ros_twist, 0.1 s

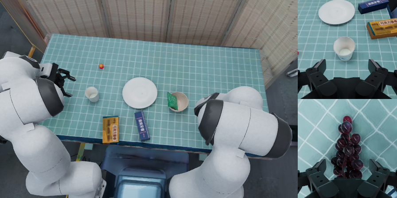R 350 -397 26, 0 0 -100, -76 -65 0, 85. L 452 386 149, 2 -65 -76, -100 0 -2, 85. Camera -28 -44 1160, 40 2 -91, 7 -100 1

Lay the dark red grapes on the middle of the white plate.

right_twist: {linear: {x: -0.002, y: 0.002, z: -0.003}, angular: {x: 0.00, y: 0.00, z: 0.00}}
right_gripper: {position: 0.085}
left_twist: {linear: {x: 0.000, y: 0.000, z: 0.000}, angular: {x: 0.00, y: 0.00, z: 0.00}}
left_gripper: {position: 0.085}
